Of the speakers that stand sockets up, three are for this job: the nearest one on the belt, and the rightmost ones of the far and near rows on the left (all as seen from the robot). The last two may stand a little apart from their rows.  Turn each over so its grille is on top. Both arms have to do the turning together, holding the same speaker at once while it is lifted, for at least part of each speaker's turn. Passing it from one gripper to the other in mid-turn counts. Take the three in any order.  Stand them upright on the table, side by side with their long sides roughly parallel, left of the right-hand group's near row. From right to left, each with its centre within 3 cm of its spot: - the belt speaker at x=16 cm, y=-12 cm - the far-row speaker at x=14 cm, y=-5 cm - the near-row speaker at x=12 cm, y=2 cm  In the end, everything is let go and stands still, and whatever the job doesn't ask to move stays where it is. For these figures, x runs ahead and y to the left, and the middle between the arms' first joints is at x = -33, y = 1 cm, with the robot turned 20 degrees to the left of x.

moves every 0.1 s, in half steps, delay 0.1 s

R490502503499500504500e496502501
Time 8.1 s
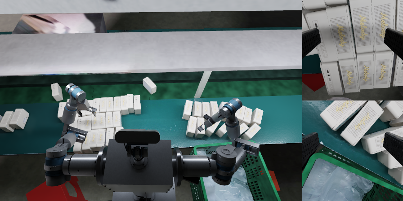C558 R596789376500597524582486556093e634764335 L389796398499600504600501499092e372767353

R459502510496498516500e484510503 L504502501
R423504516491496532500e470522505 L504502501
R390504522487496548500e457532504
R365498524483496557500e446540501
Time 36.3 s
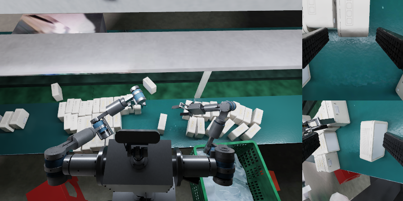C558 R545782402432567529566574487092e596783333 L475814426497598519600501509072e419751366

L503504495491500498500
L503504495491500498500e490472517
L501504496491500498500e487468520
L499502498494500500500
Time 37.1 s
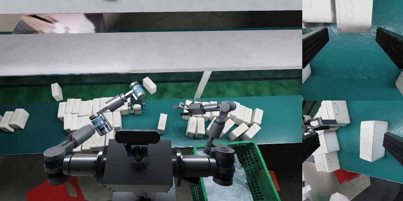C558 R545782402432567529566574487092e596783333 L476816424499600509600500509072e419745369

L500502500498500501500
hold
L500502500
L499504498
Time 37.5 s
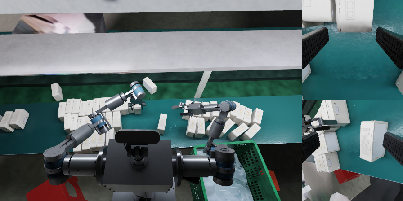C558 R545782402432567529566574487092e596783333 L476816424499600508600501510072e418743370

L499504498
L502504499
L502504499
L499504498
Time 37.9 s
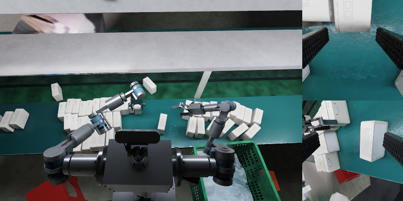C558 R545782402432567529566574487092e596783333 L476817424499600508600500509072e418744370

L499504498
L499504498
hold
Le497492505
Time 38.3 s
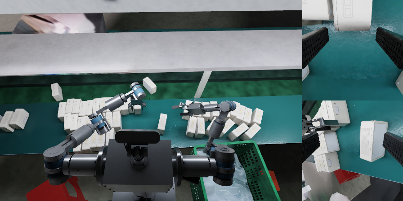C558 R545782402432567529566574487092e596783333 L476818424499600508600500509072e418744370

Le497492505
hold
hold
hold
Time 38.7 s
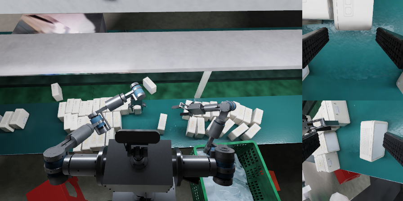C558 R545782402432567529566574487092e596783333 L476818423499600508600500509072e417744370

L501510502
L501520504
L500522506
L499522504
L499522504
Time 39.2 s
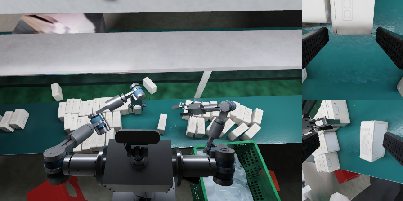C558 R545782402432567529566574487092e596783333 L476822425499600508600500510072e417744370

L499522504
L501520504
L501520504
L501512502500498500460
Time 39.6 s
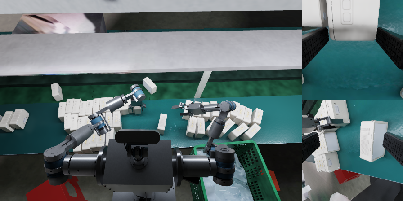C558 R545782402432567529566574487092e596783333 L476826426499600508600500510072e417745370

L500502500500498500460
L500500500500500500460
L500500500500500500460
L498500501500500500460
